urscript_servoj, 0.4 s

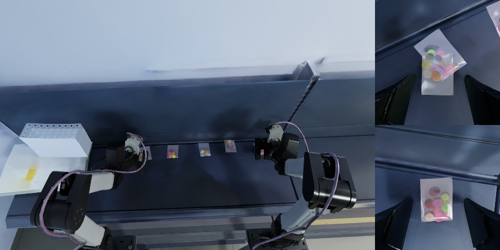R joints -13 98 31 31 -18 -13, 378 -353 19, 81 13 -57, 16 -99 0, 81. L joints -9 94 29 27 14 9, 351 217 21, 71 -37 -60, -44 -90 2, 80. Camera -89 15 914, 57 -2 -82, -5 -100 -1
servoj([-0.2277, 1.7183, 0.5421, 0.5337, -0.3172, -0.2301]) # right
rq_move(18) # right
servoj([-0.1580, 1.6433, 0.4989, 0.4722, 0.2520, 0.1628]) # left
rq_move(20) # left

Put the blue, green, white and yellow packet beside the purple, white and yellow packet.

servoj([-0.2277, 1.7206, 0.5421, 0.5407, -0.3206, -0.2301]) # right
rq_move(17) # right
servoj([-0.1592, 1.6451, 0.5084, 0.4767, 0.2567, 0.1648]) # left
rq_move(19) # left
